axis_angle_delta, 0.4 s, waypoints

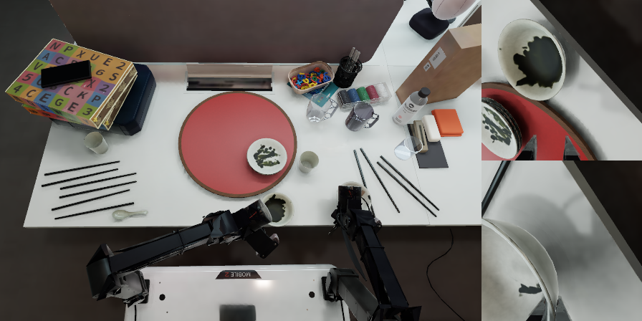R 233 -359 64, 33 -29 -90, -69 58 -44, 6. L 187 -55 152, 29 -34 -89, -57 68 -45, 16. Camera 3 1 1024, 39 -2 -92, -2 -100 1

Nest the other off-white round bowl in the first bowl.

right position: 0.2 -0.3 0.3; rotation: -0.65 -0.57 -0.51 1.3; gripper: 0.0
left position: 0.0 0.0 0.0; rotation: -0.23 0.85 0.47 0.3; gripper: 1.6
